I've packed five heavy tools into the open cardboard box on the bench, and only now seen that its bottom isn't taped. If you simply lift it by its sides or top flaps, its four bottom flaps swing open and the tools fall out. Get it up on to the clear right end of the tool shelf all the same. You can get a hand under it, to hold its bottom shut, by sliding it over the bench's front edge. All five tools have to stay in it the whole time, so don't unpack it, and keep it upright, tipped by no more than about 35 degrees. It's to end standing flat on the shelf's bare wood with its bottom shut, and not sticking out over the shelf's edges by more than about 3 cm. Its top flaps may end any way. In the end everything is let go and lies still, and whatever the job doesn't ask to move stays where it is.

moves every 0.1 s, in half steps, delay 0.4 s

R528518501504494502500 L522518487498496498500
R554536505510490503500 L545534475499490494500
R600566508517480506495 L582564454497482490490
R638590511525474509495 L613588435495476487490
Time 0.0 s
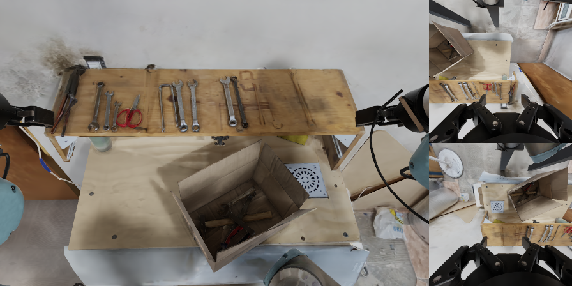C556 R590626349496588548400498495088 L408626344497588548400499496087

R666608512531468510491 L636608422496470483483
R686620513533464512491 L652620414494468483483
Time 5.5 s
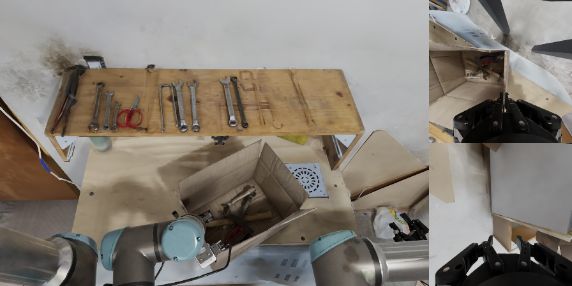C556 R680771350444483581418499443062 L490713321501591540416523450005

L496484514500504502497
L495470526498508504497
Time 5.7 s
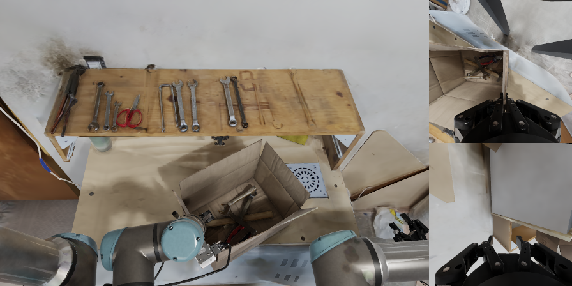C556 R680771350444483581418499443062 L490713321501591540416523450003

L478464550497518506497
L465460570497528506497
L447466588498538504497
L433472603498544504497
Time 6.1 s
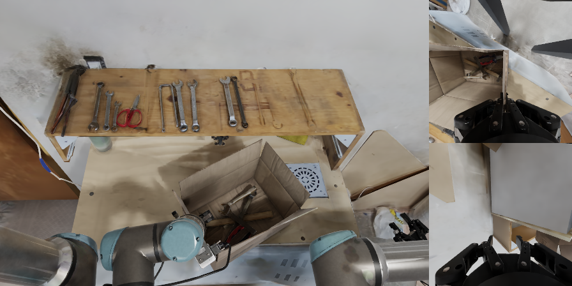C556 R680771350444483581418499443062 L490712321501591540416523451003

L442478616500550504497
L455484625500552504497
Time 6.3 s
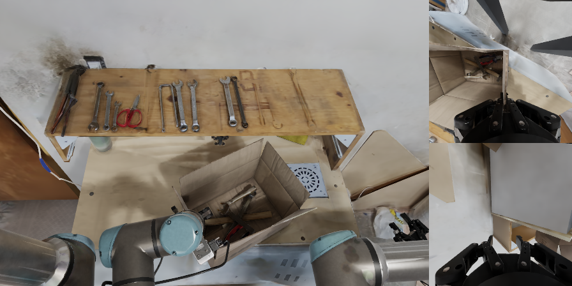C556 R680771350444483581418499443062 L489711323501592540414521453003

L494482616505552505497
L529480606512552503497
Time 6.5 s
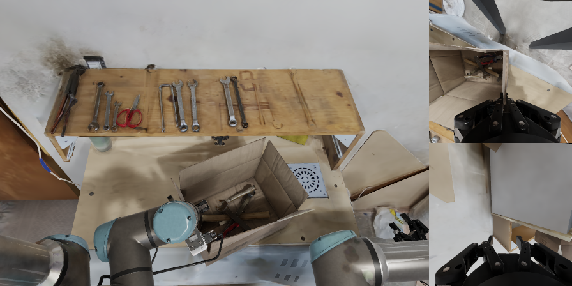C556 R680771350444483581418499443062 L486709328503592539411520459003

L552480585516546504497
L562480566516540502497
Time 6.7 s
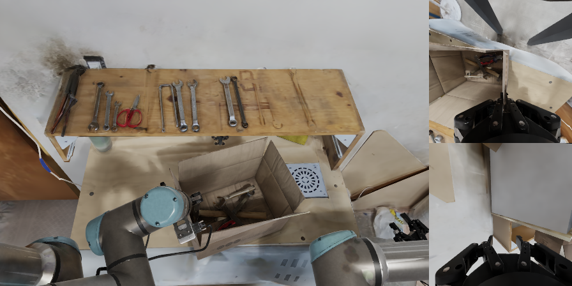C556 R680771350444483581418500443062 L482707335506592538407519468003

L551484544512528501497
L537488527508516501497
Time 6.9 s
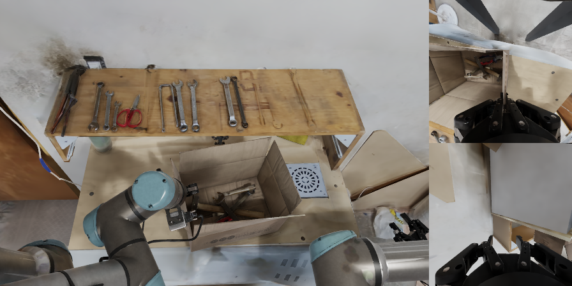C556 R680771350444483581418500443062 L480707342509592537404518479003

L522492515506508501497
L513494508
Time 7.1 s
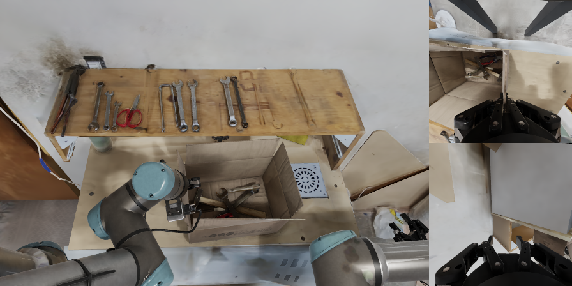C556 R680771350444483581418500443062 L483706347512591539402517489003

L507494505
L506496503
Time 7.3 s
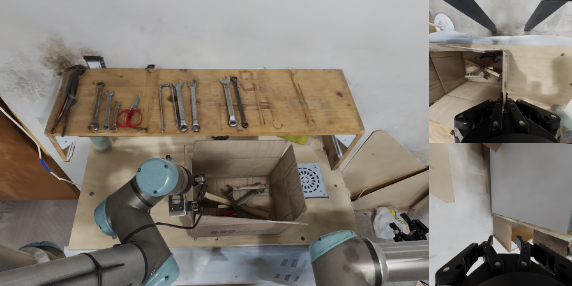C556 R680771350444483581418500443062 L486705350514590541402517496003

L504496502
L504496502
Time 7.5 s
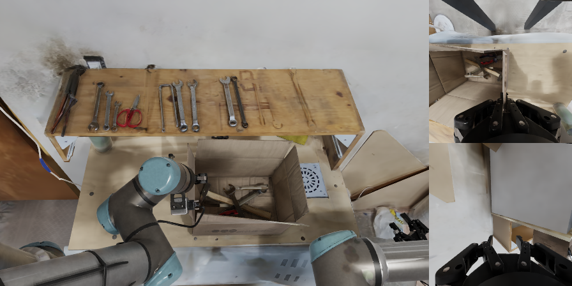C556 R680771350444483581418500443062 L488705351515590541401517498003

hold
hold
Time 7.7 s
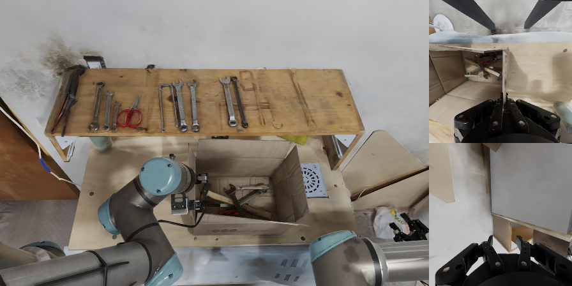C556 R680771350444483581418500443062 L488704352515590542401517499003

hold
hold
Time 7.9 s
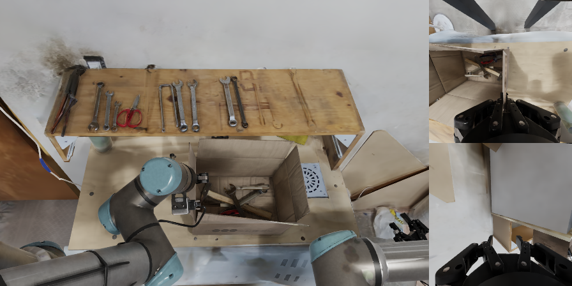C556 R680771350444483581418500443062 L488704352515590542401517499003

hold
hold
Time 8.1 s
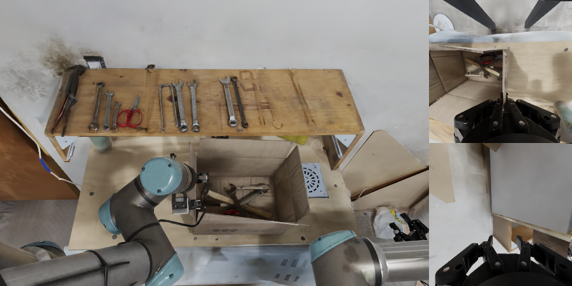C556 R680771350444483581418500443062 L489704352515589542401517499003

L516502498
L537502496
L569502496
L597502498498502500497
L617502498
L629500498
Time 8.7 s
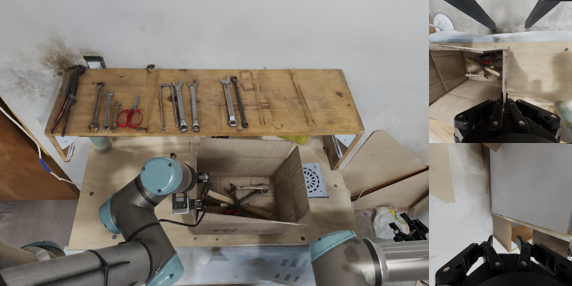C556 R680771350444483581418499443062 L489704352515589542401517499003

L633500500
L634498504496502500497
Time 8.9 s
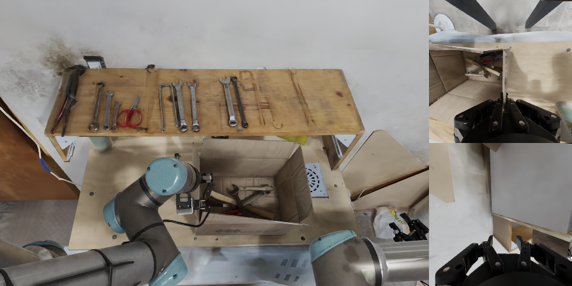C556 R680771350444483581418499443062 L494704352515590542401517499003

R485508508502504500500 L633496516492502499497
R472514517506506503500 L630494526486502500497
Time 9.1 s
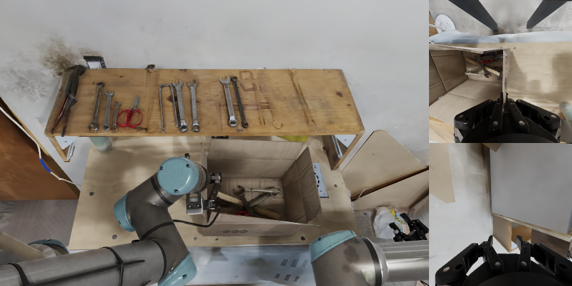C556 R680771350444483581418499443062 L499704352515590542401517499003

R446524530507512505500 L634496526486500500497
R427532539511516507500 L638496525488500501497
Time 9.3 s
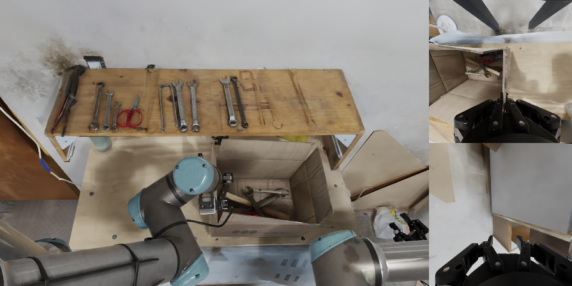C556 R680771350444483581418499443062 L507704352515590541401517500003

R414530546511516507500 L645498520492500499497
R406524547511514507500 L651498514
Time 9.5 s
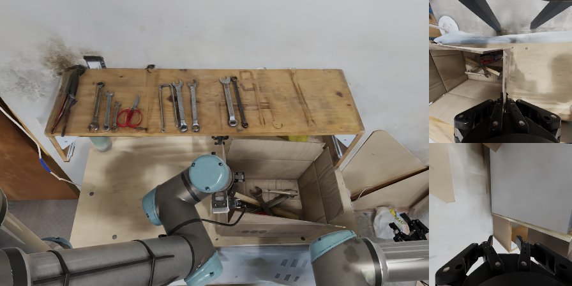C556 R680771350444482581418500443062 L515704353516590540401517500003

R404516545509510505500 L658500509
R406506543507508505500 L661502505
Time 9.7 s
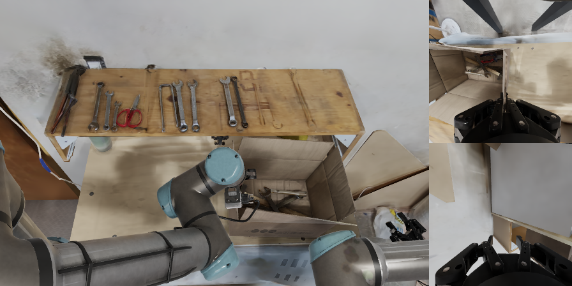C556 R677773352446481582416500445062 L523703354516591537401517499003

R415502538506506503500 L663502504
R421498533506504503500 L663502504
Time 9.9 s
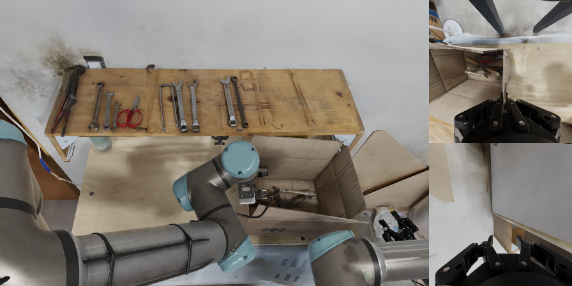C556 R672775354449478583415500448062 L531703356516592536401517499003

R445498523 L663504504
R464498516 L661506503
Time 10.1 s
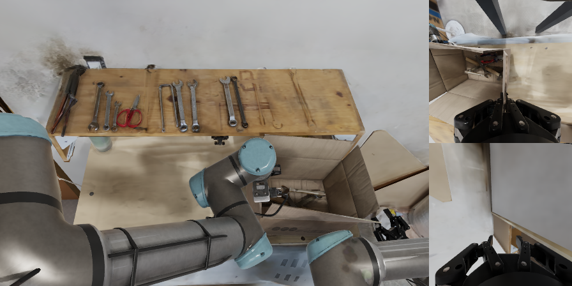C556 R666776357452475584413500450062 L541703356516592535402517499003

R479498509 L657514503
R489498505 L653520502
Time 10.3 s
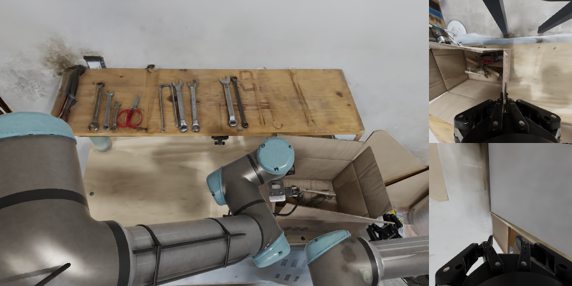C556 R661776359453474584413500451062 L550703357516592535402518499003

R496498502 L647526502
R498500502 L643530501
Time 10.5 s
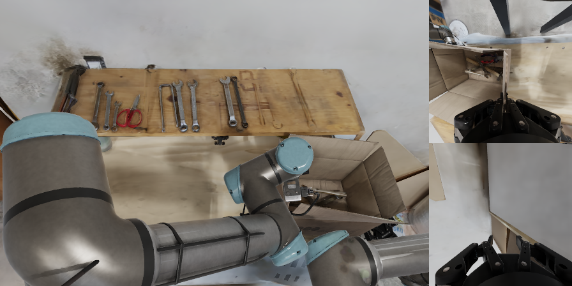C556 R657776361453473584412500452062 L560703357516592535402518499003

L623530501
L607528501
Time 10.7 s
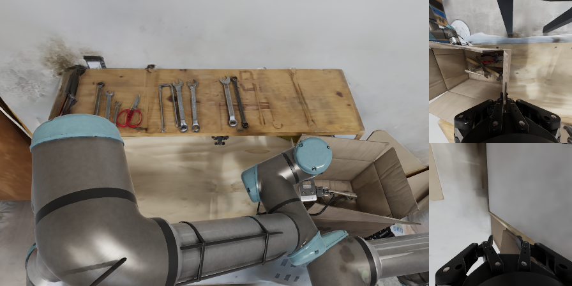C556 R656776362454472584412501452062 L570704357516592535402518499003

L572520501
L546514500
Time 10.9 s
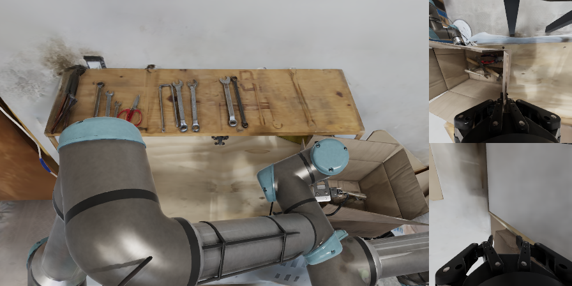C556 R655776362454472584412500452062 L579705358516592535402518499003

L524510499
L512506499
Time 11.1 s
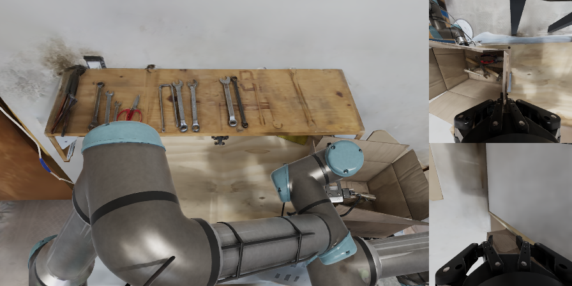C556 R655776362454472584412500452062 L587707358516592535402518499003

L506506499
L502504498
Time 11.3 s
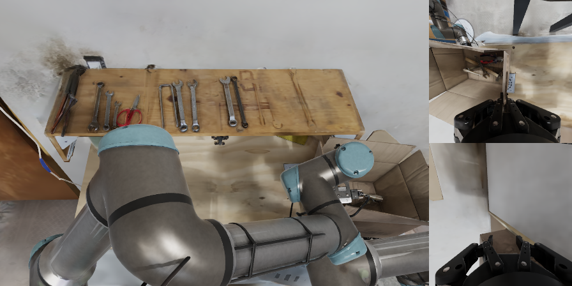C556 R655776362454472584412500452062 L592708358516592535402518499003

hold
hold
